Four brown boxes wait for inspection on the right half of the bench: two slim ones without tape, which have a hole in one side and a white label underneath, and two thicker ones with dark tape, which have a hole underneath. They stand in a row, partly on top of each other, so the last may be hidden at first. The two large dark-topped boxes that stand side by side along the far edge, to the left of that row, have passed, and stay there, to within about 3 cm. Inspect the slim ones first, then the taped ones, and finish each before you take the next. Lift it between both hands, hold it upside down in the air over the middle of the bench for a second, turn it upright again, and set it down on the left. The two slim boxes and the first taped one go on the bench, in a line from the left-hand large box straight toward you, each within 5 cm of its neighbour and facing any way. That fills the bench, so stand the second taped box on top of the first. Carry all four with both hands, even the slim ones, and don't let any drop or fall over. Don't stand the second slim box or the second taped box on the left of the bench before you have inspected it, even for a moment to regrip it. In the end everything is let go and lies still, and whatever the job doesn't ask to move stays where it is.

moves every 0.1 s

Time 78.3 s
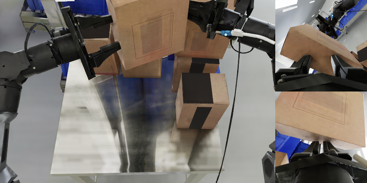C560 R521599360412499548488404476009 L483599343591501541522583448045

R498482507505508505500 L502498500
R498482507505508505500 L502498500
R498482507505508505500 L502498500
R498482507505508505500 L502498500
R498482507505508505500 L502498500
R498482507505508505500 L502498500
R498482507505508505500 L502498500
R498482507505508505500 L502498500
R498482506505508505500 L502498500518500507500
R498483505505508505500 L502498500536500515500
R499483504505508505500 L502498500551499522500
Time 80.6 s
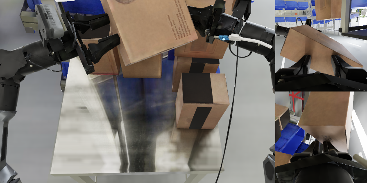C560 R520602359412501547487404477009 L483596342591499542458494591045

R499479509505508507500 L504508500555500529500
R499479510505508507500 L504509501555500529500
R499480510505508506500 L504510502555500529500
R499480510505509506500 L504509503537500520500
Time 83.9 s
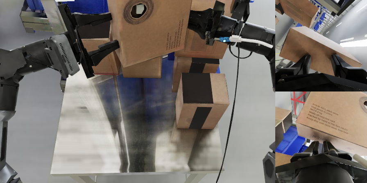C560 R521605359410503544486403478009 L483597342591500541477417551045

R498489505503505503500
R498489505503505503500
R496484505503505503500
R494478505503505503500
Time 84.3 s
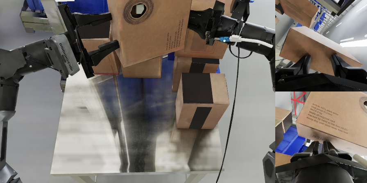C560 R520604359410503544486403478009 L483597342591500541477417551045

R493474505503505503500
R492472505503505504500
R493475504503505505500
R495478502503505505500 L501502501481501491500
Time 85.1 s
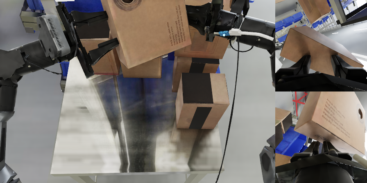C560 R519602359410505543485403480009 L482596342590500543461461583045

R497478500505505505500 L503503501442504473500
R497477500505505505500 L504504500442504473500
R497476500505505505500 L504504499442504474500
R498476501505506505500 L505505499442505474500
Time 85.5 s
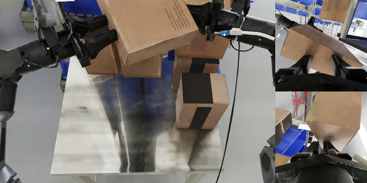C560 R519601359410505543485403480009 L482595342590500543458521588045

R497477501505505505500 L505506498442505474500
R497478502504505505500 L506506498442505474500
R497478503504505505500 L506506497442505474500
R497480504504505505500 L507506496442506474500
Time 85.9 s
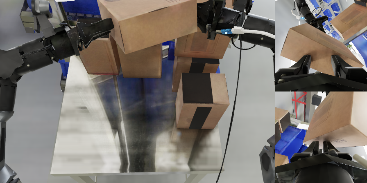C560 R520598358410504544485403479009 L481594343590499543477585548045

R496481505504505505500 L507506496443506474500
R496483506504505505500 L507506496443506475500
R495484507504505504500 L507505496443505475500
R495486508503505504500 L507504495443505474500
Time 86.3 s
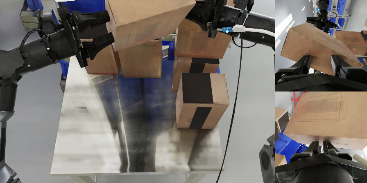C560 R520597358410504544485404478009 L481595344590500543502600496045

R495486508503504504500 L507503495444505474500
R495487507503504504500 L506502495462505482500
R495489506503504504500 L506501496480504490500
R495489505503504504500 L505501496493503496500
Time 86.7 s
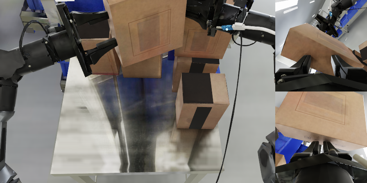C560 R520596359410503544486403478009 L481596343591500541522585452045

R495489505503504504500 L505501497497502498500
R495489505503504504500 L505501498497502499500
R495488505503504504500 L504501498497502499500
R495488505503504504500 L505501497
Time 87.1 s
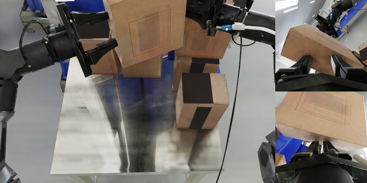C560 R520597359410503544486403479009 L482596343591500541522584450045

R495488504503504504500 L504500497
R496488504504504504500 L504500498
R496487503504504504500 L504500498
R496487503504505504500 L504500498
R496487503504504504500 L504500498
R496487504504504504500 L504500498
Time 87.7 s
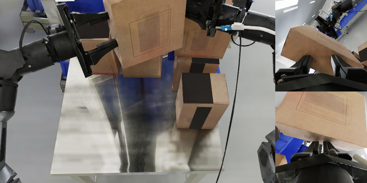C560 R519597360410504544486403479009 L482596343591500541522583449045

R496486503504505504500 L504500498
R496486503504505504500 L504500498
R496486503504504504500 L504500499
R496485503504504504500 L504500499
R496485503504504504500 L504500499
R497493501507507504500 L501507497501499503500
R499501501510509503500 L499515495502497507500
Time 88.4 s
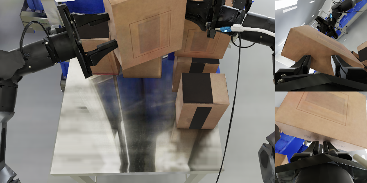C560 R520598359410504544485403479009 L482596343591501541522583449045

R500505501513511503500 L497520494503496510500
R501502502514512504500 L496521495504495512500
R497505500514510500500 L490525494501492514500
R492510498513507494500 L485530493499490517500
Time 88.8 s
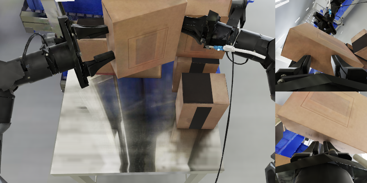C560 R518607355411504545481407470009 L479603339588513546512587453045

R489515498512505491500 L481533492497489517500
R488517499511504489500 L479534493496490517500
R489517503510506490500 L479536496496491516500
R490515507510507491500 L478537499497492514500
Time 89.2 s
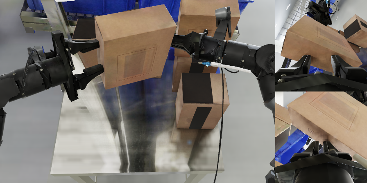C560 R512617350409514540469413461009 L473610335579527556503588453045

R489514511510508492500 L478538501497494512500
R488512514510509492500 L478538503497495511500
R488514519510510492500 L481535504498497509500
R486516522509510493500 L484532503499499507500
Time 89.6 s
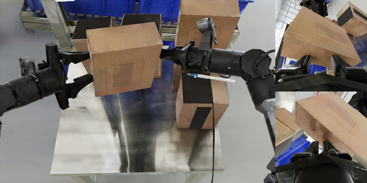C560 R506625347410524536461420455009 L466618335573534560499588452045

R486516526509511493500 L484533504499500506500
R485516528508512493500 L484533505499501506500
R484515528508512494500 L484536508499502505500
R484512526508511494500 L483538510498502505500
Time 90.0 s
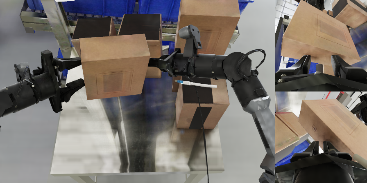C560 R500634347412534534453427450009 L458628338568537563495588452045

R484512527508511494500 L483538512498502505500
R484511529508512495500 L483539514498503504500
R491501530508513499500 L491528510497504502500
R492499532508514500500 L493525509498504501500
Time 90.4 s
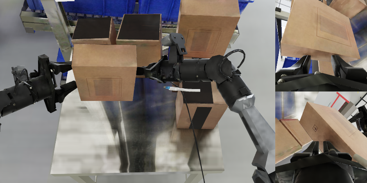C560 R493643347416544530446433448009 L450639343565541564491588453045

R493498534508514500500 L495523508498504500500
R493498535509514500500 L495523507498504500500
R497494534509515501500 L500517503498504499500
R498492535510515502500 L501514501498505499500
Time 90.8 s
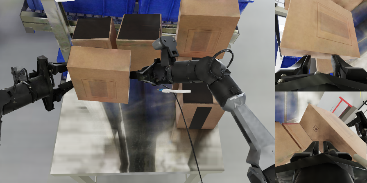C560 R490648347418550529443436449009 L446644347563542565490588453045

R499490536510515503500 L502512500498505498500
R499490537510515503500 L503512500497506498500
R501489538510516504500 L504511498497506498500
R501488538510516504500 L505510497497506498500
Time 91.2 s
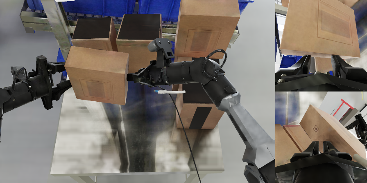C560 R488651347420553527441437450009 L444647349563542565489588453045

R502487538511516504500 L506509496497506498500
R502487539511516504500 L506509496497506497500
R502486539512516504500 L506509496497505497500
R503484539512516505500 L507507494497505497500
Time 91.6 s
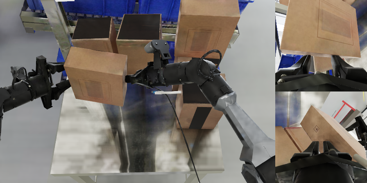C560 R487653347421555527439438450009 L443649351562542565489588453045

R504482539513516506500 L509504493497506497500
R506480539513516506500 L510503491497506497500
R506479539513516506500 L510502491497506497500
R506479538513515507500 L510502490497506497500
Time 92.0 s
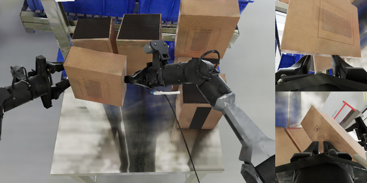C560 R486654347421555527439438451009 L442650352562542566490588453045

R506479538513515507500 L510502490497506498500
R506480537512515506500 L510502491497506498500
R506481533511514506500 L509502492498505498500
R505483529510512506500 L507502494498504499500
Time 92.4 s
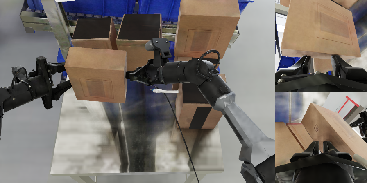C560 R487653351423554534437440451009 L443649350565542564491588453045

R504483525508510506500 L505502496499503499500
R503485520507508505500 L503503496
R501487515506507504500 L502503497
R500487511505505504500 L501503499
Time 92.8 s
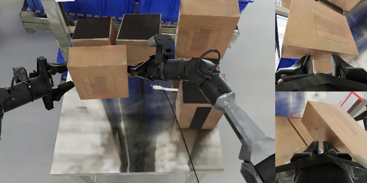C560 R488652355423550540436440452009 L444649350566541563492587452045

R500490507504503503500 L500503499
R500493503503502502500 L501503499
R499494501 L501502499
R499496499
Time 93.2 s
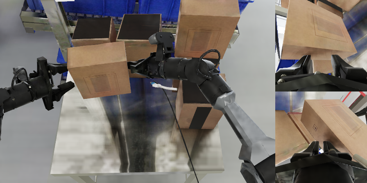C560 R488650357424548544435441452009 L444650350566541563491587452045

R499497497
R499498497
R499498497
R499499497
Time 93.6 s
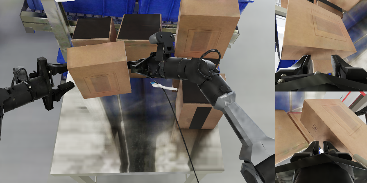C560 R488650357424548544435441452009 L444650349566541563491587452045

R499499498
R498500498
R498501499
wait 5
R495509505499502497500 L495510506
R490518510499504495500 L489520513500501500500
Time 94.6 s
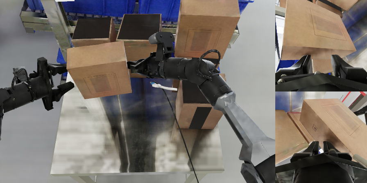C560 R488650357424548544435441452009 L444650350566542562490587452045

R486525516500506494500 L485528519500502501500
R485528520501508493500 L484530521500503500500
R486525523503509494500 L486527520501504500500
R487522524504510495500 L488523518501504500500
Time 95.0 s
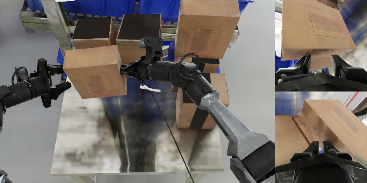C560 R483659361430554547428444458009 L438661357566544561488586451045

R489520525504510497500 L490521517502504500500
R489518525504511499500 L491518517503505500500
R490517524504511500500 L492516519504505500500
R491516523504511501500 L492513519504504501500
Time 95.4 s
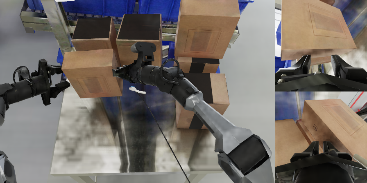C560 R478669365437558552423445467009 L433672364567545559486586451045

R495506519505508501500 L497505511503503500500
R497503519506507501500 L498503509503503500500
R498501519507507501500 L498502508503504500500
R498499519508507501500 L498502508503504500500
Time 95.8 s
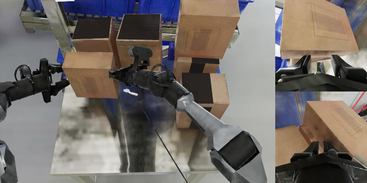C560 R475678368441560554421443476009 L430679370567545559485586452045

R500494518509505501500 L499499504503503500500
R502491517509504501500 L500497502503503499500
R503489518509504501500 L501496502503503499500
R504489518509504501500 L501496502502503499500
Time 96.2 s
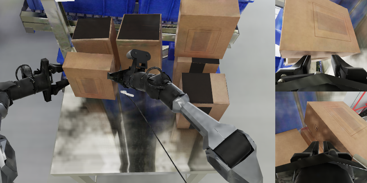C560 R474683369442561554421442481009 L429682372568544559485587452045

R504488518510504501500 L501496501502503500500
R504487518511504501500 L501495501502503500500
R505487519511504501500 L501494501502503500500
R505486518510504501500 L501494500502503500500
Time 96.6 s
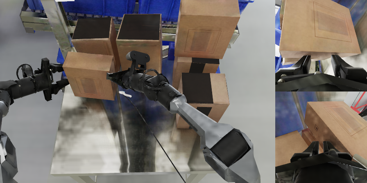C560 R473685369444561555421441484009 L429684374568544558485586452045

R506484517510503500500 L502492498502503500500
R507482516511502500500 L503490497502503500500
R507480516512501500500 L503489496503503499500
R508479516512501500500 L503488495503503499500
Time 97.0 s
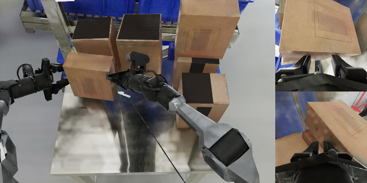C560 R473686370444561556421441485009 L429684374568544558485587452045

R508480516512501500500 L503489495502503500500
R507482515510501500500 L503489494502503500500
R507485511508501499500 L504490494502503500500
R504489506505501499500 L503492495
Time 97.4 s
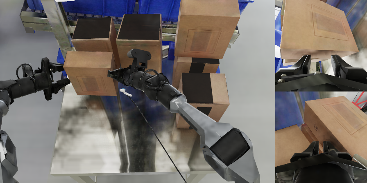C560 R474684373445558560420443482009 L429683374569543558485587453045

R501492502 L501494497
R499496500 L500496499
R499498499 L499498500
R498499499
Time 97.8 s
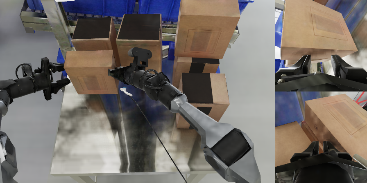C560 R475682374445557562420444480009 L430682373570543557484587454045

R498499499
hold
hold
R499501499
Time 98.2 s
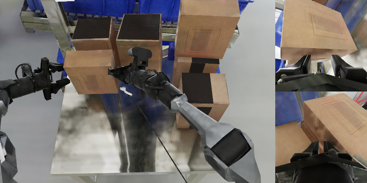C560 R475681374445556562420443481009 L429682373570543557484588455045

R499501498
R499501499
R499501499
R499501499
R499502499
R499502499
R499509501498501500500 L500508508
R499516504497503501500 L500515515499501500500
R498522506497505501500 L500523519
R498526508498505500500 L500527519
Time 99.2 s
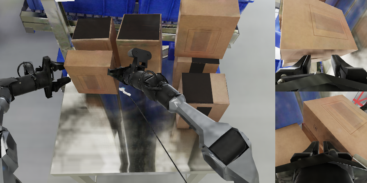C560 R475684374446557562420442484009 L429685376570543556482588455045

R499524508499504500500 L501524514499501499500
R500520507 L501519510
R502513505 L501511505
R503509504 L502505503
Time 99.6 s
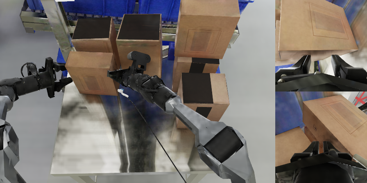C560 R474689376448557563420442487009 L429691380571543556483588455045

R506510504 L499504503
R509512504 L496503504
R512515505 L492503505
R515516506 L488502505
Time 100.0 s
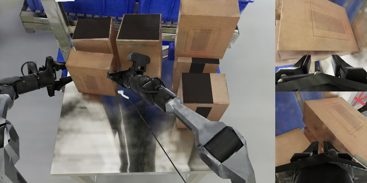C560 R473690375447556563420441485009 L429691381572543555481588456045

R519514506 L484501505
R523512507499502498500 L480501505498498499500
R522511508498503498500 L481501504498497499500
R523509508498503497500 L480500501498495499500
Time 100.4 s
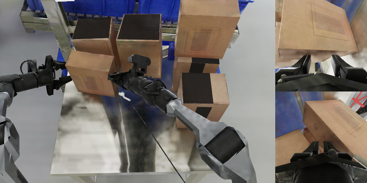C560 R473691374445555563421440484009 L428691382574543552480588457045

R525508509498504497500 L479500498498494499500
R526508508498504496500 L479500497498493499500
R527509508498505496500 L480499495498493500500
R527511509498505495500 L480498493499493500500
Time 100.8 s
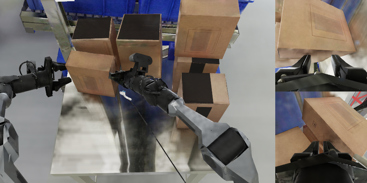C560 R475688374446554564422440484009 L428691380574543551480587456045

R528513509497504495500 L480497493500493500500
R526514509497504495500 L480498496500493500500
R524516508497504495500 L481499500499493500500
R522518508496504496500 L482499502499493499500
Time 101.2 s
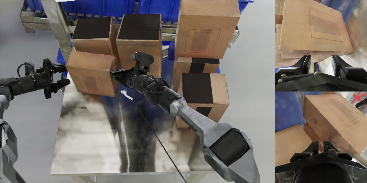C560 R476687375446553565421440484009 L427691378574543551479588456045

R522518507496503495500 L482499503499493499500
R522518507497503495500 L482499502499493499500
R522518507497503495500 L483499502499494499500
R518516506497502496500 L486499503499494499500
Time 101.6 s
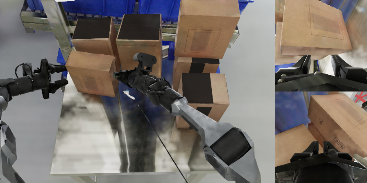C560 R479689376449556565420442487009 L424691378573543553480587456045

R511510504498501497500 L491499503499496499500
R505505501 L494500502499497500500
R501504499 L497500502
R500503499
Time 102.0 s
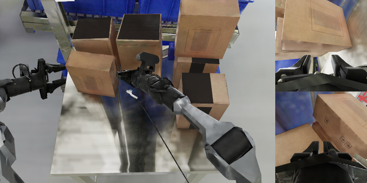C560 R482690377450557565418444487009 L422691378571543555482587454045

R499502499
hold
hold
R502489493502497495500 L493491503502497503500
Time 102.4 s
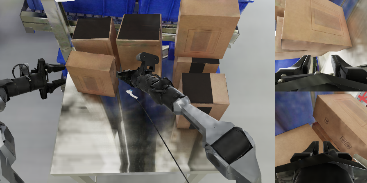C560 R482691376450558565418444488009 L422691379571543555483587454045

R504477486505493489500 L486482507503495506500
R510464479508490484500 L483470511505493509500
R515454476510488480500 L482462513507492510500
R523451474510488479500 L484456516508491511500
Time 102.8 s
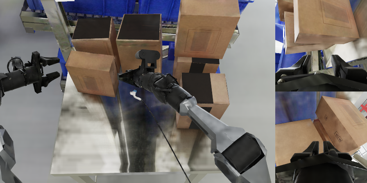C560 R485682371453561564413456478009 L419683381565545561479588457045

R530451474509490478500 L485452518508489510500
R535454473506492483500 L490450519509489511500
R538457473502494488500 L498448519509491512500
R538467478500496492500 L508454517509493510500
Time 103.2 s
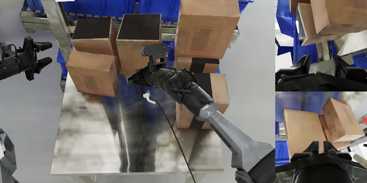C560 R497663360458565563410476465009 L416666387554546571473589463045

R539478482498498495500 L512459515508494508500
R535486486496499497500 L513465515507494506500
R536492488494500501500 L515466515507494505500
R537495489492502504500 L517466515508494505500
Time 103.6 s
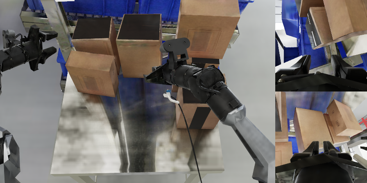C560 R510653355458566562410475465009 L424656389551545573470589466045

R537497490491503506500 L519465514509494506500
R537499492490504509500 L523466514509495505500
R537501494489504512500 L526467514508495504500
R537502495489504514500 L527468514508494503500
